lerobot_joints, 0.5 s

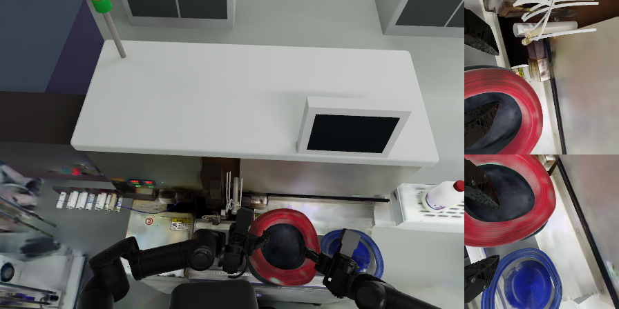R joints -49 -100 96 -143 -117 -7 -44, 282 -337 204, 43 -1 -90, -39 -91 -18, 77. L joints -44 21 -78 -110 96 24 71, 380 -118 194, 53 -31 -79, -36 -92 12, 76. Camera 75 -40 1342, 47 -1 -88, -2 -100 -1
{"right_j1.pos": -49.4, "right_j2.pos": -100.0, "right_j3.pos": 95.9, "right_j4.pos": -142.8, "right_j5.pos": -116.9, "right_j6.pos": -7.4, "right_j7.pos": -43.7, "right_grip.pos": 81, "left_j1.pos": -44.4, "left_j2.pos": 21.0, "left_j3.pos": -78.0, "left_j4.pos": -109.7, "left_j5.pos": 95.7, "left_j6.pos": 24.2, "left_j7.pos": 71.3, "left_grip.pos": 80}

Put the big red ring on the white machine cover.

{"right_j1.pos": -48.7, "right_j2.pos": -99.2, "right_j3.pos": 97.2, "right_j4.pos": -145.2, "right_j5.pos": -116.6, "right_j6.pos": -11.4, "right_j7.pos": -46.7, "right_grip.pos": 81, "left_j1.pos": -44.8, "left_j2.pos": 19.4, "left_j3.pos": -78.1, "left_j4.pos": -107.9, "left_j5.pos": 95.7, "left_j6.pos": 24.4, "left_j7.pos": 70.9, "left_grip.pos": 81}
